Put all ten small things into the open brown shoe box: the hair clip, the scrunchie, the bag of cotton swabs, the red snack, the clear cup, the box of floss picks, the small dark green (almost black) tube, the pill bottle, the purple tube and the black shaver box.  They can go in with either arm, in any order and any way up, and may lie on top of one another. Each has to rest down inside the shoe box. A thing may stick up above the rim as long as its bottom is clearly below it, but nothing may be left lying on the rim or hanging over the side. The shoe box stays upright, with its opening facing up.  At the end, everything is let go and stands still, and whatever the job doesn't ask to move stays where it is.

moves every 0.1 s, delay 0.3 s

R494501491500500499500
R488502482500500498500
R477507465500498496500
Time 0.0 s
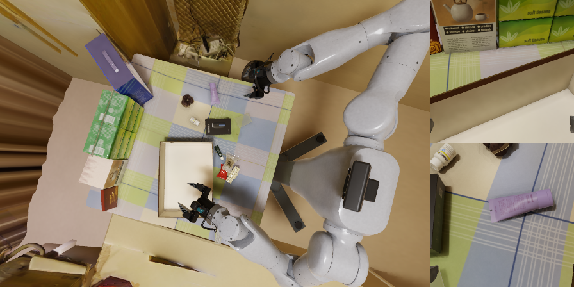C586 R531733326445584501503501600082e635647342 L467727216425556535543501590083e571714143

R470512456500497493500
R465522448498496491500
R465530448498495490500
R468539450498495489500
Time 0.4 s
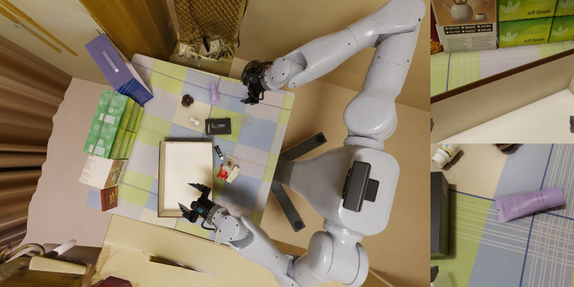C586 R526735318451587503504499600082e626655345 L467727216425556535543501590083e571714143

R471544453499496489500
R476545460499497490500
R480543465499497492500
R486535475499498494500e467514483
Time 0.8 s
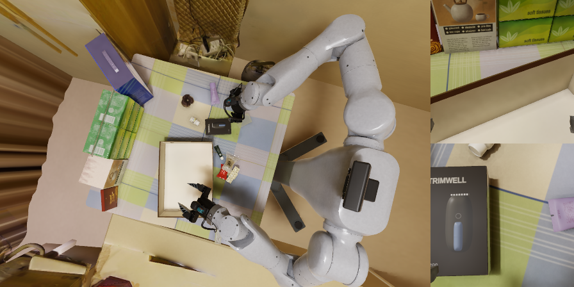C586 R514749302465594501500499600082e602675344 L467727216425556535543501590083e571714143

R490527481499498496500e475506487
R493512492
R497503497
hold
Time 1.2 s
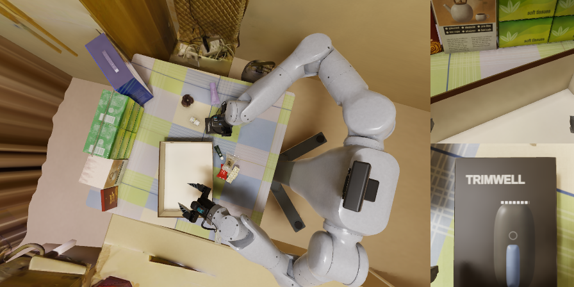C586 R507765290475597499497500600082e586685337 L467727216425556535543501590083e571714143

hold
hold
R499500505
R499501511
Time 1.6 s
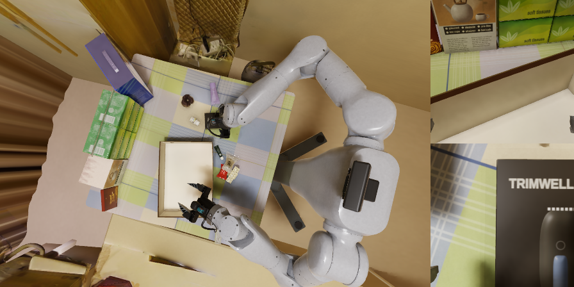C586 R506767289476597499496500600082e583686335 L467727216425556535543501590083e571714143

R499502518
R499502521
R499503517e501489505
R499505512e497490504
R498506507
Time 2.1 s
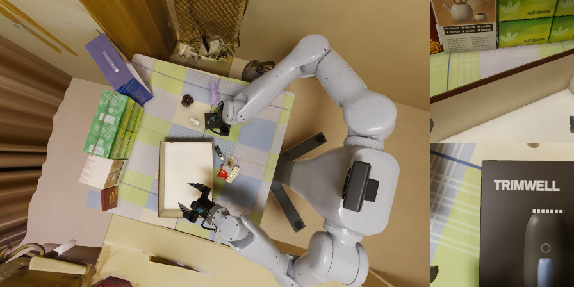C586 R505767292476597498496501600082e584685336 L467727216425556535543501590083e571714143

R497507504
R498509500
R499510499
R500510499
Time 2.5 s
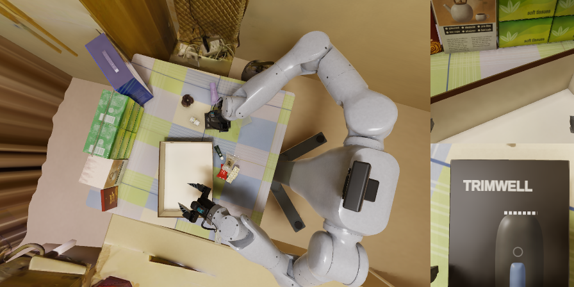C586 R504769296476597499496500600082e583683337 L467727216425556535543501590083e571714143

R499510500e493497498
R499510499e493496498
R498508501
R497508500
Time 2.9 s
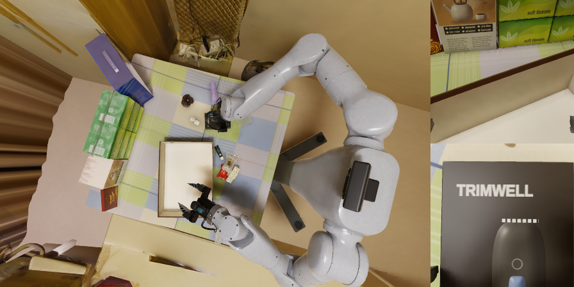C586 R504773296476597499496500600082e582684336 L467727216425556535543501590083e571714143

R498509500
R500506499
R502503499
R501501499
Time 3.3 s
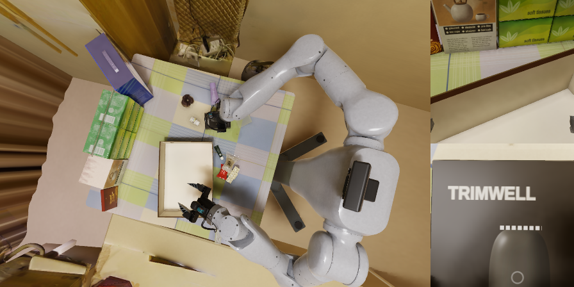C586 R502776296476597499496500600082e580683335 L467727216425556535543501590083e571714143

R501501499
R501501500
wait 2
R501501500500501500460
R501501500500501500460
R501500500500500500460
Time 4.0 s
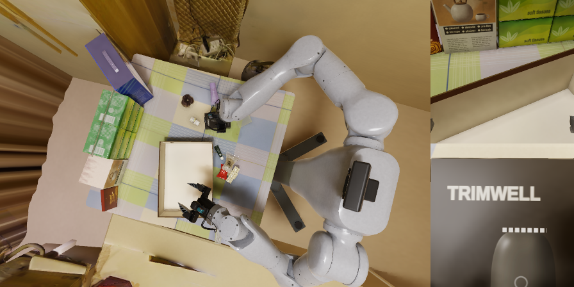C586 R502777296476597499496500600082e580684335 L467727216425556535543501590083e571714143

R501500500500500500460
R501500500500500500460
R500489500 L503501488497502500500
R500477500 L506501475494504499500
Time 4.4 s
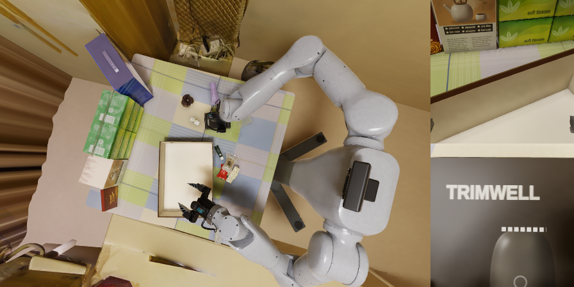C586 R502777296476597499497500600077e580684335 L467727216425556535543501590083e571714143

R496454501 L510502458489507498500
R495438502 L512503449484510497500e500433439
R493429501 L512504444480513497500e497415438
R493427501499501503490e502464511 L513504443478517497500
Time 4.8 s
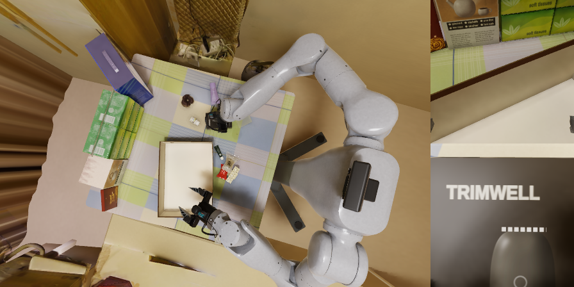C586 R504772296478597499497501600077e581681336 L469728209427559536547505588083e572707136

R489438489499501503490e492468505 L514505443478518496500
R485449480 L514506443479518495500
R481470455 L514506444481518494500
R478485438499499502490 L513505444483517494500
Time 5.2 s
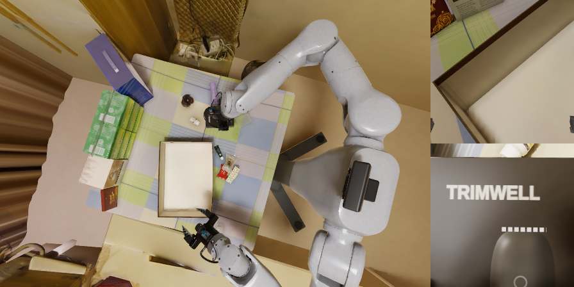C586 R504747294478597497498502600077e581671340 L475728188438570534565523572083e574681116

R478494428 L512504446486515496500
R478496428498499501490 L512504447489514496500
R478497427e453495455 L510503456492509496500
R479497427498499501490e456492450 L507502465495505498500
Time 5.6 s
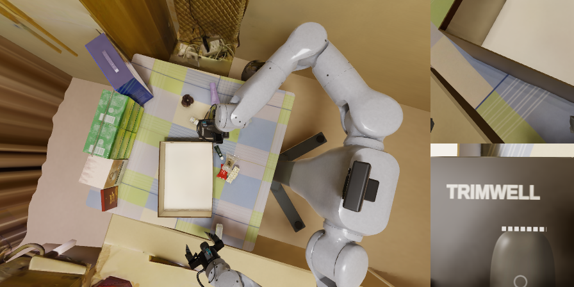C586 R497737277476597498500502600077e569667333 L480730167452583529584534543083e579669112

R478496427 L504501483498503499500
R478496427498499501490 L501501493
R480497426
R480497427498500500490e476494433 Le502506501
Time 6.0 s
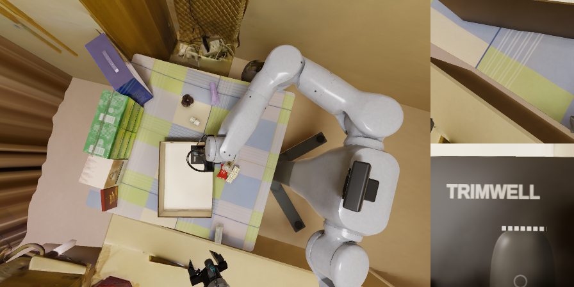C586 R490737253476597496501505600077e553667319 L484731152459587527590534528083e584667112

R482501430e483494433 Le502506501
R482504436
R488523451499499501490
R494541465
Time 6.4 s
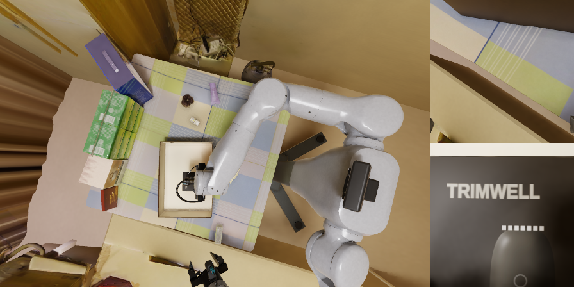C586 R481737226476597493502507600077e541667295 L484731151460588526590533527082e584667112

R500555485
R503557493499501499490
R503551498
R502543499
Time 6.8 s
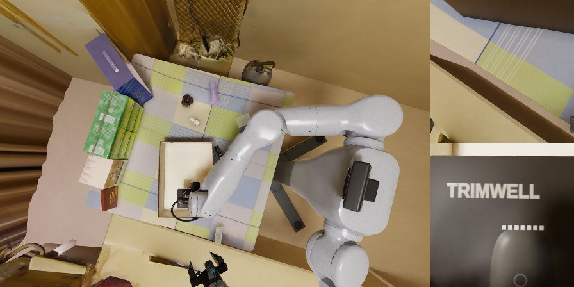C586 R474749206475596492501508600077e539672272 L484731151459587526590534527082e584668112

R502531498
R502523497
R501516497
R501513498
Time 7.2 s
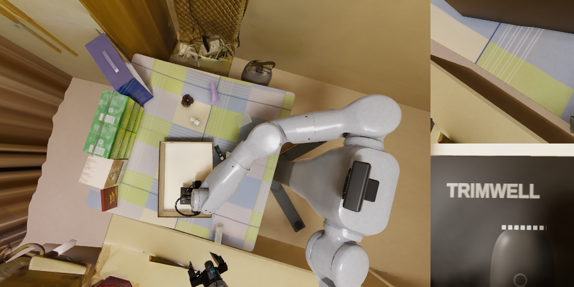C586 R475768206475597492503509600077e543680265 L484731151459587526590534527082e584668112

R501506498
R500501498
R499498498
R499498498
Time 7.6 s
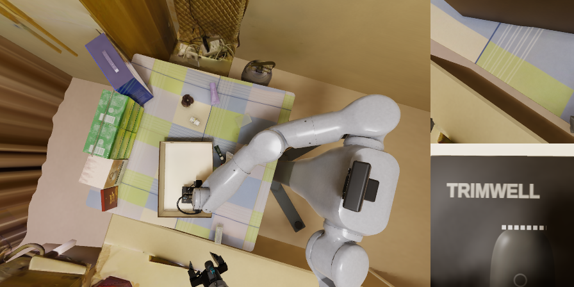C586 R475775206476597492503509600077e545683261 L484731151459587526590534527082e584668112

R500499498
R500499498
R499499499
hold
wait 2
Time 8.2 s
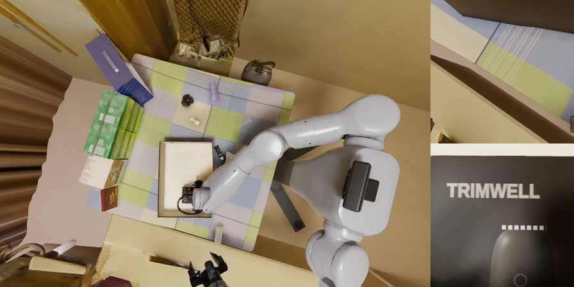C586 R475775205476597492503509600077e545684260 L484731151459587526590534527082e584668112

hold
R500499500500500500514
R500499500500500500506
R500499500500500500505
hold
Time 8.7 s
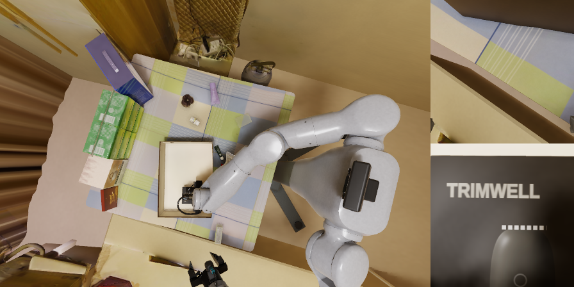C586 R475775205475597492502509600077e545683260 L484731151459587526590534527082e584668112

R503486502
R505472503
R507454511501498500500
R512444518502496499500
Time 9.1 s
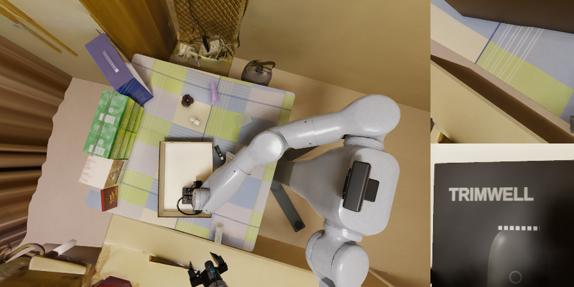C586 R476774205476597492502509600082e544682262 L484731151459587526590534527082e584668112

R518446529501494498500e494482555
R522453539502494498500e499484558
R529468550502494497500
R531478555503492497500
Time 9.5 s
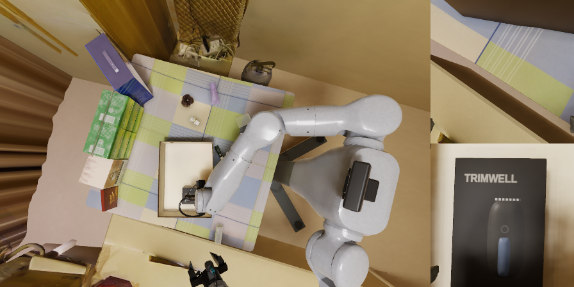C586 R481756209478597493498507600082e541676276 L484731151459587526590534527082e584668112

R533490561503492496500
R533496561503492496500
R534500562504492495500e524481552
R535501561503492495500e527478549
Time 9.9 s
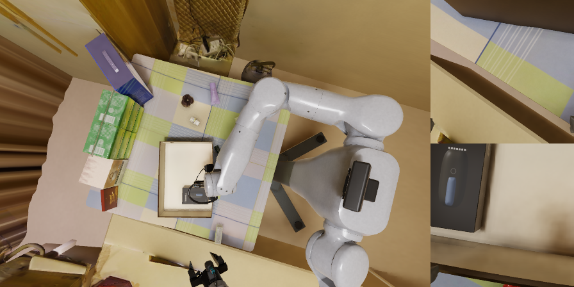C586 R492745225483598494488504599082e542671297 L484731151459587526590534527082e584668112

R534499562503493496500
R534499562503493496500
R535501560503493496500
R536503560502494496500
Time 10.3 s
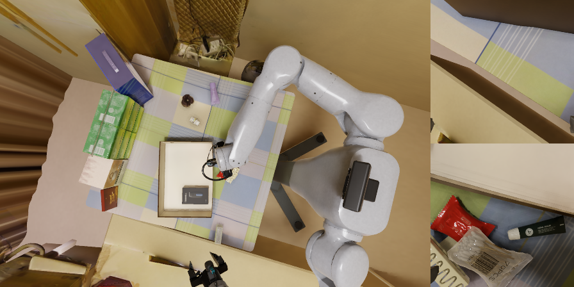C586 R509744251491600496474501596082e553664320 L484731151459587526590534527082e584668112

R537507559501496496500
R537511559501497496500e553493530
R535517552501498497500e547489523
R530518547
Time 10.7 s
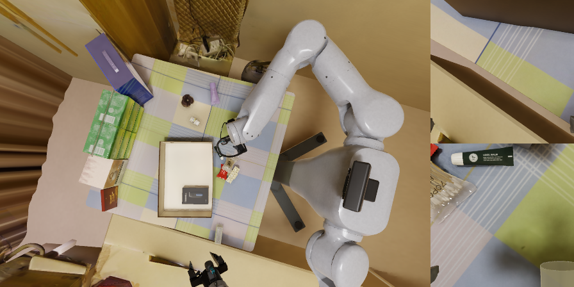C586 R522744274496600499462499593082e570661336 L484731151459587526590534527082e584668112

R524518534
R518517525e519494506
R510510512e507495502
R503502505
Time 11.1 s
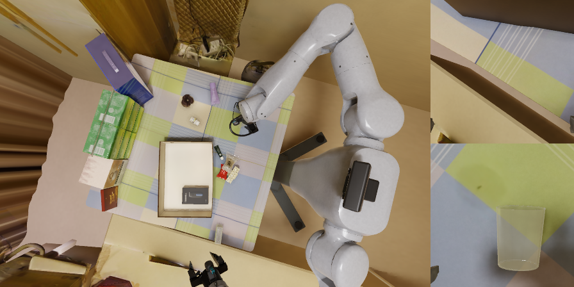C586 R535751293498600500459499591082e587658344 L484731151459587526590534527082e584668112

hold
hold
hold
R497513499500500499496
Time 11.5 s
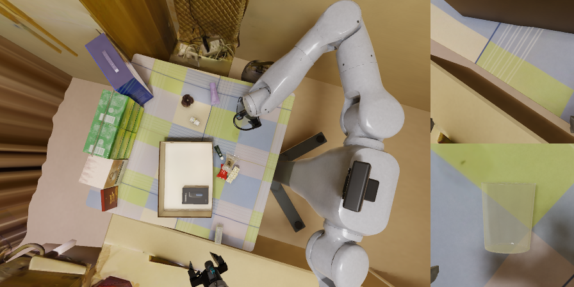C586 R538754298499600500459499591082e592657346 L484731151459587526590534527082e584668112

R494526498
R496536497
R498541496e474507490
R501537497e475504490
R501530500
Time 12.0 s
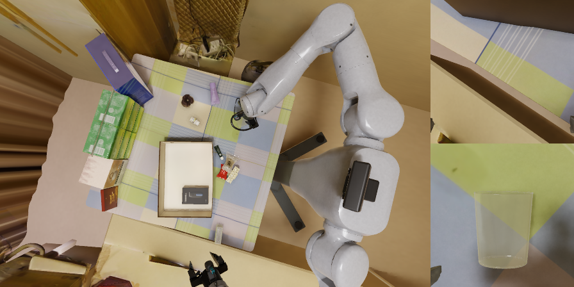C586 R536760298499600500460499592078e588659344 L484731151459587526590534527082e584668112

R500522499
R503518498
R502514498e489500495
R502513499e488498494
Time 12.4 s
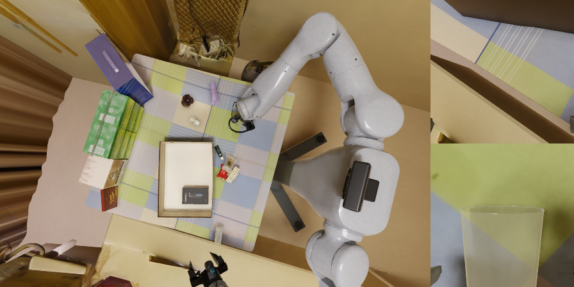C586 R535773297499600500460499592078e580661342 L484731151459587526590534527082e584668112

R501506500
hold
hold
hold
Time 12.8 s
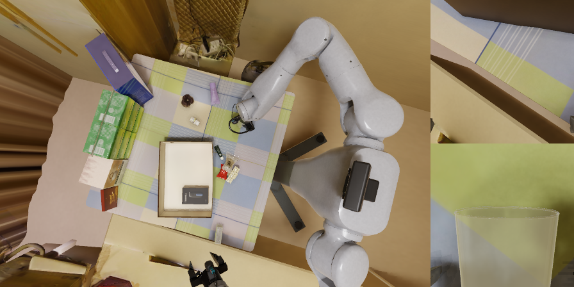C586 R536779297500600500460500592078e577663340 L484731151459587526590534527082e584668112

hold
R500500499500501500460
R500500499500501500460
R500500499500500500460
R500500499500500500460
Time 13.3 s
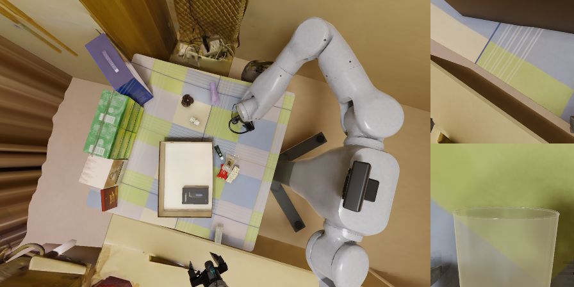C586 R536779297500600500460500591078e576662339 L484731151459587526590534527082e584668112

R500500499500500500460
R500500500500500500460
R500488500
R500476500
